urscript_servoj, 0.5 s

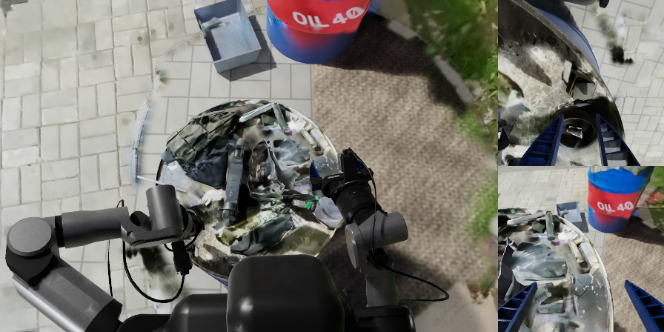R joints -5 -17 -4 -140 161 -81 95, 433 -219 141, 80 13 -59, 15 -99 -1, 102. L joints -77 75 -86 -130 -104 -68 2, 268 199 48, 0 0 -100, -21 98 0, 37. Camera 74 14 1201, 32 0 -95, -3 -100 -1
servoj([-0.0816, -0.2992, -0.0621, -2.4449, 2.8161, -1.4221, 1.6584]) # right
rq_move(0) # right
servoj([-1.3513, 1.3027, -1.4997, -2.2764, -1.8184, -1.1954, 0.0281]) # left
rq_move(162) # left

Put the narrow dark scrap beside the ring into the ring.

servoj([-1.2877, 1.2529, -1.5460, -2.2197, -1.9038, -1.1456, 0.0339]) # left
